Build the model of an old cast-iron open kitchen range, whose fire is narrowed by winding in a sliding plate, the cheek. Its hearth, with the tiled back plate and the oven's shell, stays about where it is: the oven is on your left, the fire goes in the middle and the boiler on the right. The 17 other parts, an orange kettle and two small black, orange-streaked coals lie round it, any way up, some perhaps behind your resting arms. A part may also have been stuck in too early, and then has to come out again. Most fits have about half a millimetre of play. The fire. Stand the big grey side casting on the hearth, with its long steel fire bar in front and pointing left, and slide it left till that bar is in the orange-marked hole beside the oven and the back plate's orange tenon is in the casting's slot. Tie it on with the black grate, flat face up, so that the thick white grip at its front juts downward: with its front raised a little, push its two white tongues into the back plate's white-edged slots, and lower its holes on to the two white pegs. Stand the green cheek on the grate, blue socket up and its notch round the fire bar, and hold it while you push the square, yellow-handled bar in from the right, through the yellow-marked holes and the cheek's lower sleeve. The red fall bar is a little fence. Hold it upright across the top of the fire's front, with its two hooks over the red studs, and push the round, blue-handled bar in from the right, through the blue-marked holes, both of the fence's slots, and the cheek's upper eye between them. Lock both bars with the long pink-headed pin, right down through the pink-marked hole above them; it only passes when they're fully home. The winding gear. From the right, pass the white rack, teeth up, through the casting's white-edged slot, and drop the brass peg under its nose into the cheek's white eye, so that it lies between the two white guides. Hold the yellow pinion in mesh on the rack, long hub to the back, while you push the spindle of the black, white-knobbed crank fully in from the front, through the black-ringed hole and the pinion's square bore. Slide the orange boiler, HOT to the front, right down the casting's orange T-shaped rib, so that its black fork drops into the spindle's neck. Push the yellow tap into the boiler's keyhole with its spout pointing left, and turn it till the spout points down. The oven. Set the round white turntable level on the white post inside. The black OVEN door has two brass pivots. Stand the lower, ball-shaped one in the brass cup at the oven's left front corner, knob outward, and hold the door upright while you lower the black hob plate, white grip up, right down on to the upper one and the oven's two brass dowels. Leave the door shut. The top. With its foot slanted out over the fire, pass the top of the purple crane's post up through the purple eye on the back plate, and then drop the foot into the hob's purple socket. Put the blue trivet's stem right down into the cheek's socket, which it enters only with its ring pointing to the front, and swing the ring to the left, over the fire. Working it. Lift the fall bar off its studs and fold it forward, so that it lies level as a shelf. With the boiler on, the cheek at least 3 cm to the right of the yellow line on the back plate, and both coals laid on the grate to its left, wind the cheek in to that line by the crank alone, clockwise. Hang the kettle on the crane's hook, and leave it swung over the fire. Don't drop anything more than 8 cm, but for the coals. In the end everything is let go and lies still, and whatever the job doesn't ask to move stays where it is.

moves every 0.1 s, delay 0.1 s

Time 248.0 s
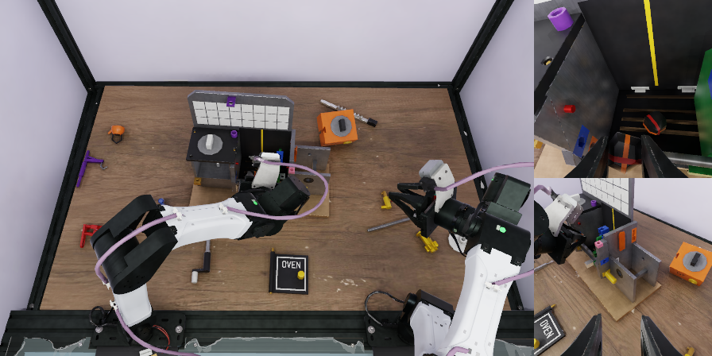C559 R565681348434537565570501571023 L493716379484546587598521507021

L492511519502501503500
L492509516
L492508512
L492508509500499502500
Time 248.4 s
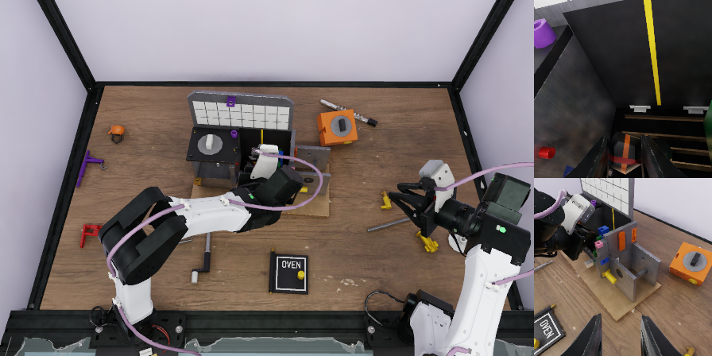C559 R565681348434537565570501571023 L493718387486544589598520506021

L494505505
L495502503
L495500501
L495499500
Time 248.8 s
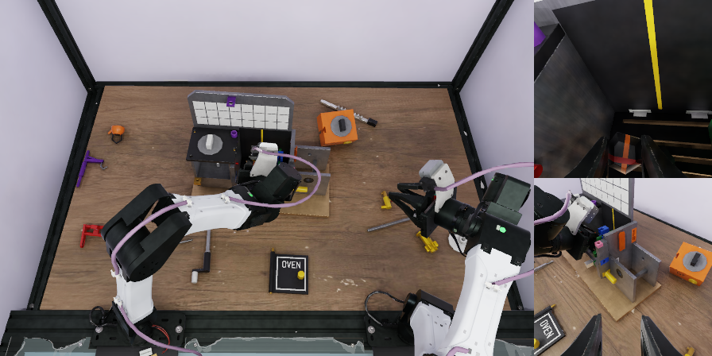C559 R565681348434537565570501571023 L493719388486544589598521505021

L495499500
L495499501
L495499501
L495499500
L495499500
L494499500
L494499500
L494499500
L494499500
L494499500
L495499500
L495499500
L496499500
L496499500
L496499500
L496499500
L496499500
L496499500
L496499499
L497499499
L498500499
L498500499
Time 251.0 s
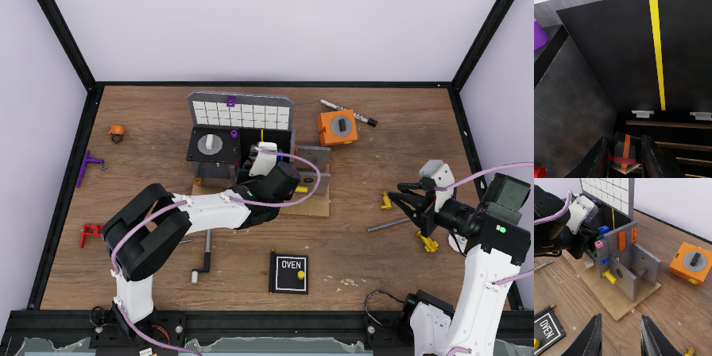C559 R565681348434537565570501571023 L492719389485544589598521506021

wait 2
L500500499
L500501499501500500516
L500501499501500500516
L500500499501500500512
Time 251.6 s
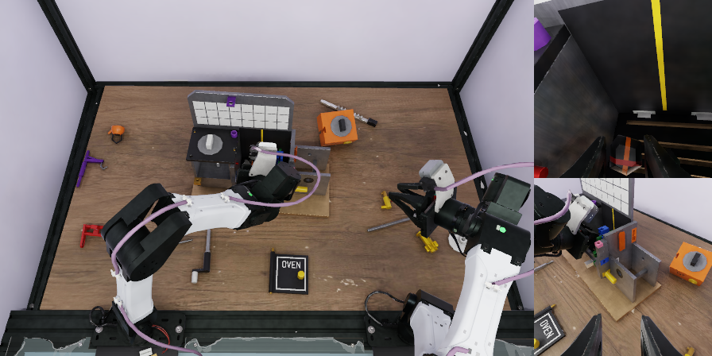C559 R565681348434537565570501571023 L492719389485544589597522506030

hold
hold
hold
L502496492
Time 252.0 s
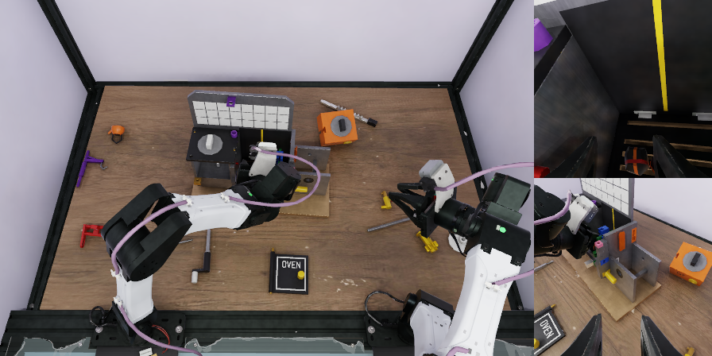C559 R565681348434537565570501571023 L491719389484543589597522507036

L504492485500501498500
L509479468501501497500
L514467451501501496500
L514461439502500496500
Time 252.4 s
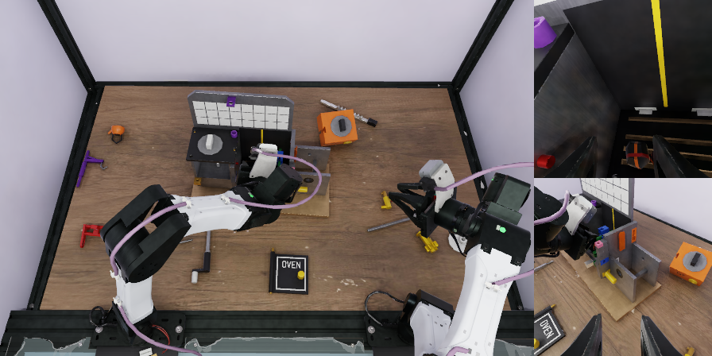C559 R565681348434537565570501571023 L493717385484543589597523506036

L509463436501498497500
L479480449492496498500
L451496459484494500500
L423506472475494499506
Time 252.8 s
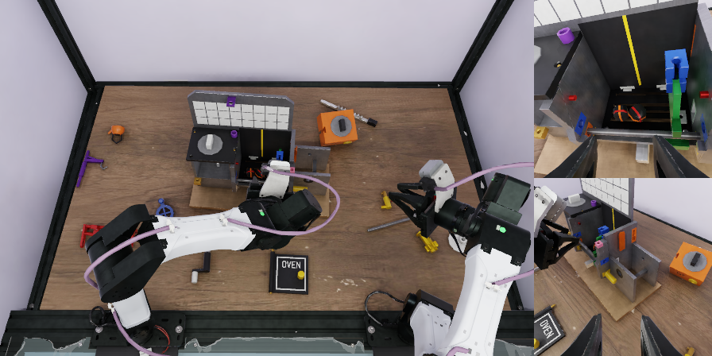C559 R565681348434537565570501571023 L497707369489544589598519503036

L410515479468495497506
L407523482463497496500
L414527480460501495500
L426525479461505495500
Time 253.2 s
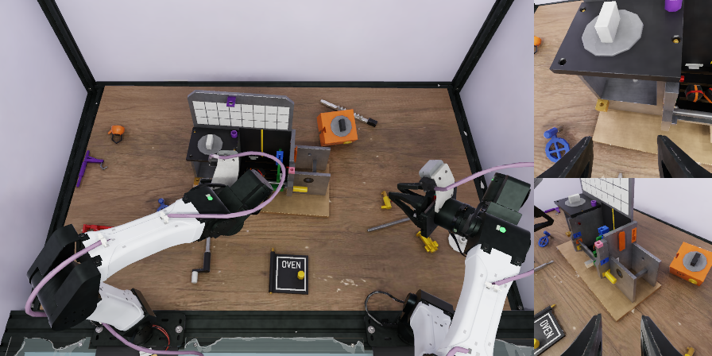C559 R565681348434537565570501571023 L469705367482563576598514511042

L435522479462508493500
L442522478463509493500
L447521478464510491500
L450516480465510489500
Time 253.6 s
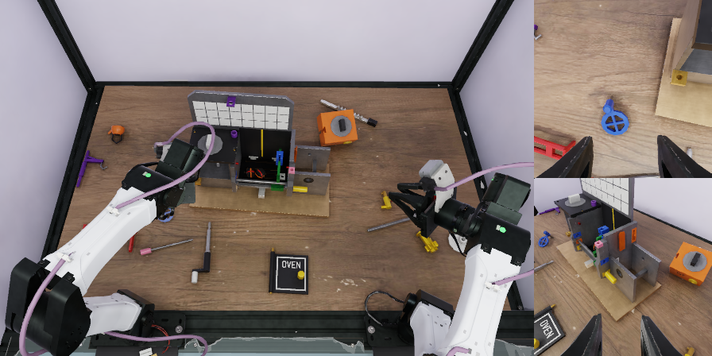C559 R565681348434537565570501571023 L442710366482584551598513513042

L450513482466510488500
L446515482465510487500
L443514481464510486500
L439512480464509486500
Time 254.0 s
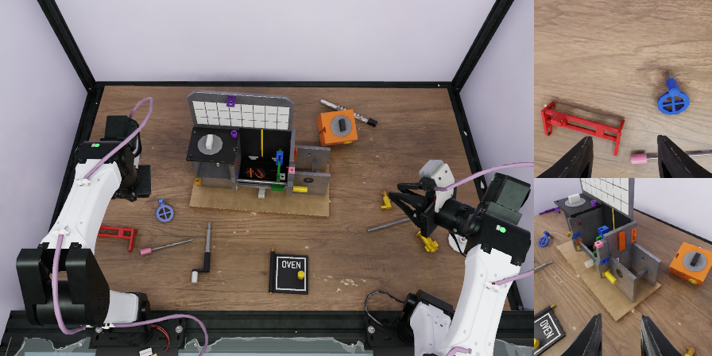C559 R565681348434537565570501571023 L419713364487597522599510513042

L437510480463508486500
L454516480471508487500
L471523480478507488500
L496527476485507490500
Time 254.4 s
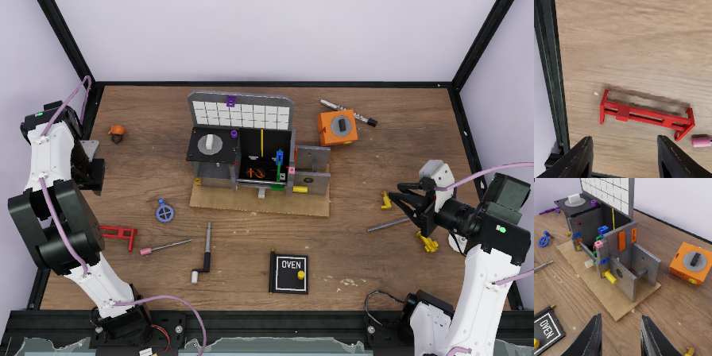C559 R565681348434537565570501571023 L394718364494600493599507511042

L509527478489506491500
L513522482493504493500
L513520486494502493500
L510512492497501495500
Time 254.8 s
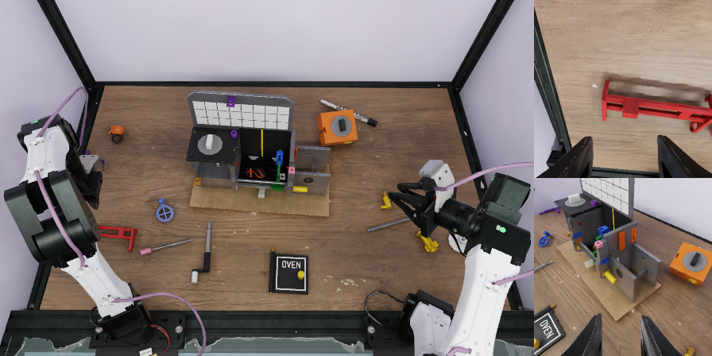C559 R565681348434537565570501571023 L393725359498599483600503506042

L509508494498501495500
L510507493497500495500
L511506492497500495500
L511506492496500495500
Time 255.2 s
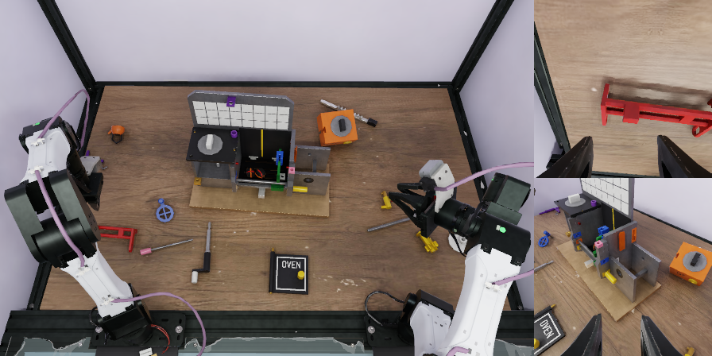C559 R565681348434537565570501571023 L393726359498599484600503505042

L511506491496500495500
L511506491496500494500
L511506491496500494500
L511506491496500494500
L511505491496500494500
L511505491496500494500
L510505492497500495500
L510505493497500495500
L510505493497500495500
L510504494497500495500
L509504494498500495500
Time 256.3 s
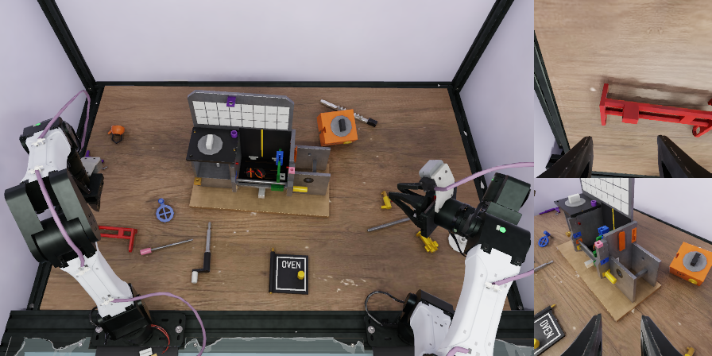C559 R565681348434537565570501571023 L393726359498599483600503505042

L509504494498500495500
L509504494498500495500
L510504494497500495500
L510503494497500496500
L508503495498499496500
L507503495498499496500
L507503494498499496500
L508503495498499496500
L508503495498499496500
L507502496498499496500
L507502496498499496500
L507502496498499496500
L508502496498499496500
L508502496498499496500
L507501496498499497500
L506501495498499497500
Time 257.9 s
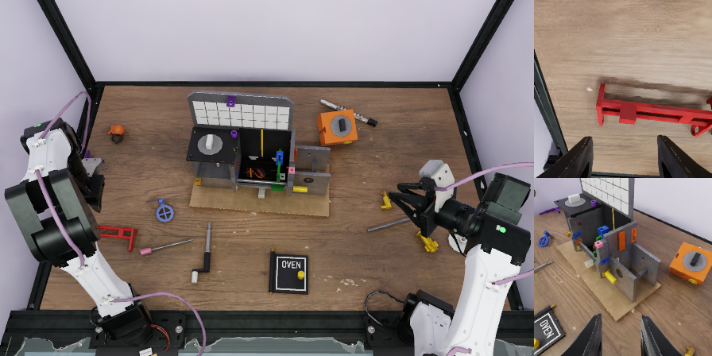C559 R565681348434537565570501571023 L393727358499599483600502505042

L505501495498499497500
L505501495498499497500
L506501495498499497500
L506501495498500497500
L506501495498499497500
L506501495498499497500
L506501495498499497500
L506501495498499497500
L506501495498499498500
L505501495
L504501496
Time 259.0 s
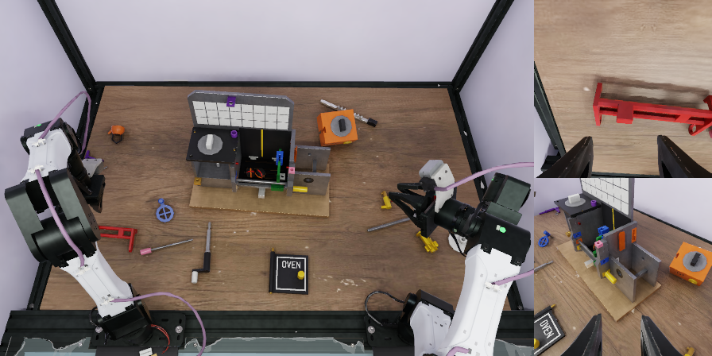C559 R565681348434537565570501571023 L394727358501598482600500505042

L502500497
L502500498
L502500498
L502500498
L502500498
L502500498
L502500498
L501500498
hold
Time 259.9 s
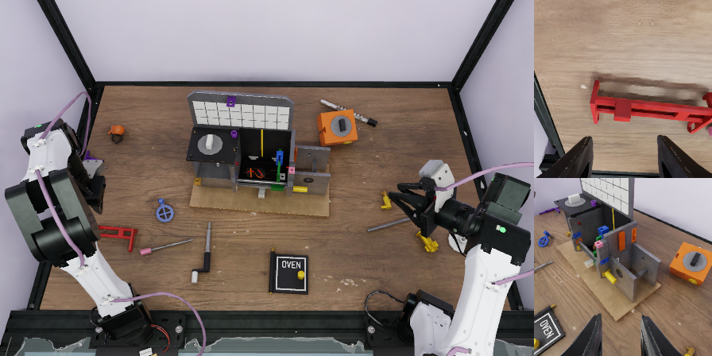C559 R565681348434537565570501571023 L395727357501598482600500505042

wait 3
L500503498500502499500
L499506497501504499500
L498513494501507499500
L496516495503511499500
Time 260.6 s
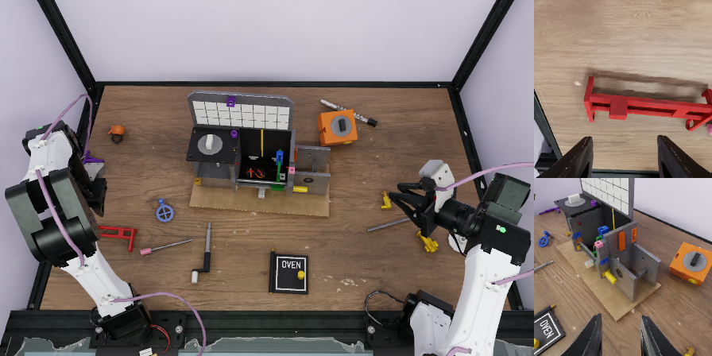C559 R565681348434537565570501571023 L396729355503598479600498505042

L494511500504510500500
L492509503506509501500
L491507506507508502500
L492509504506507502500
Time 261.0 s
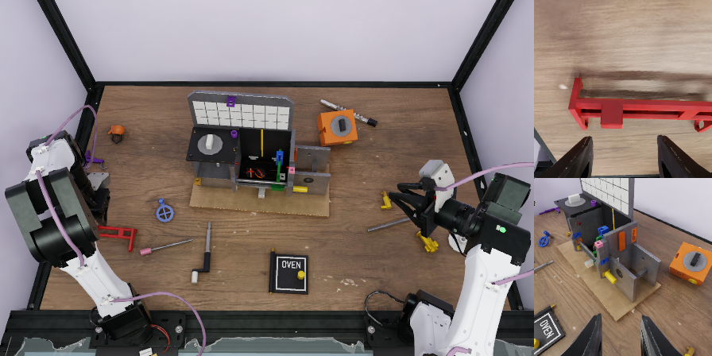C559 R565681348434537565570501571023 L396734352504597477600495498042

L492505505506506502500
L492503507506505503500
L493503508506504503500
L493504507506503503500
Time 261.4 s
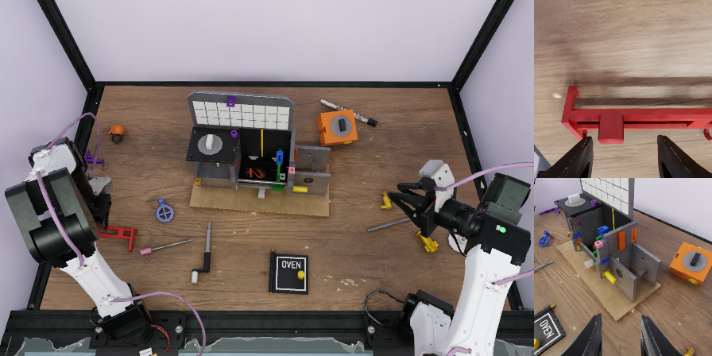C559 R565681348434537565570501571023 L396738351504597477600495495042

L493502507505503503500
L493502507505503503500
L493502507505503502500
L493502505504503502500
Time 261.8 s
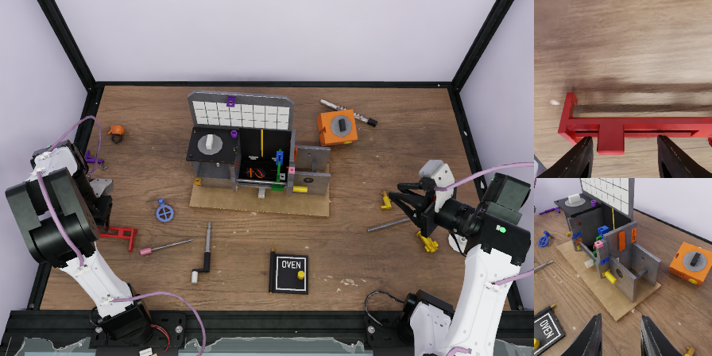C559 R565681348434537565570501571023 L396739351503598479600495495042

L494500505504503502500
L494498506504503502500
L494498506504503502500
L494498507504503502500
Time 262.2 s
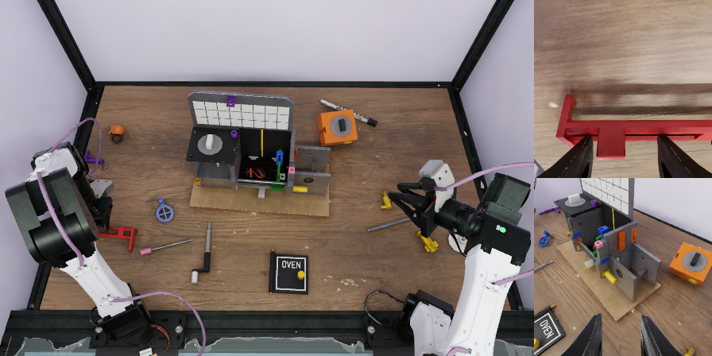C559 R565681348434537565570501571023 L396740351503598479600495494042

L494498506504503502500
L494498506504502502500
L494498506504502502500
L494497506504502502500
L494497506504502502500
L495497506503502502500
L495497506503502502500
L495497506503502502500
L494497506504502502500
L494497506503502502500
L495497506503502502500
L495497505503502502500
L495497505503502502500
L495497505503502502500
L495497505503502502500
L495497505503502502500
L495497505503502502500
L496497504503501502500
L497497503
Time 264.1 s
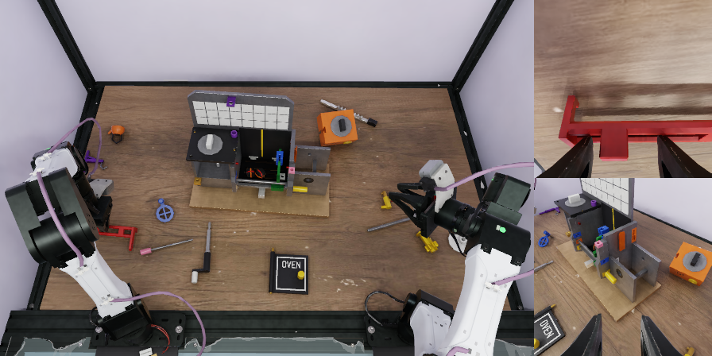C559 R565681348434537565570501571023 L395740352503598480600496493042

L498497502
L498497501
L498497501
L499497500
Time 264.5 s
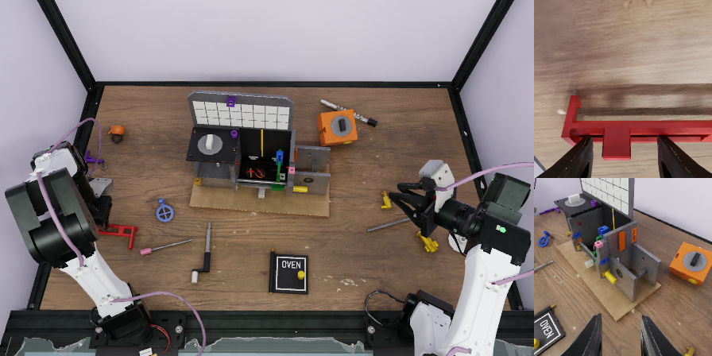C559 R565681348434537565570501571023 L395740353502598482600497492042

L499498500
hold
L499498499500500500460
L500499499500500500460
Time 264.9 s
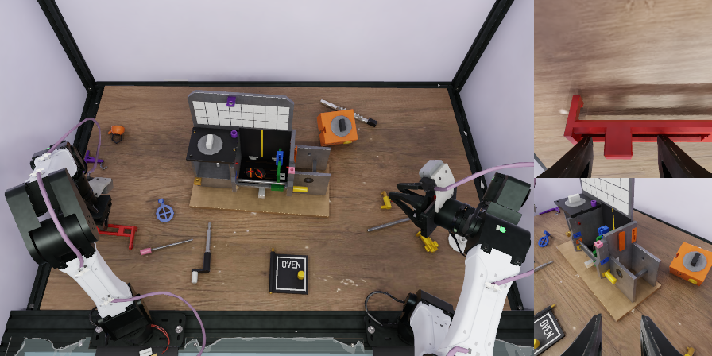C559 R565681348434537565570501571023 L395740353502598482600497493033

L496488505503500502476
L494477511506500503486
L496452509506501503486
L498430506505501502486
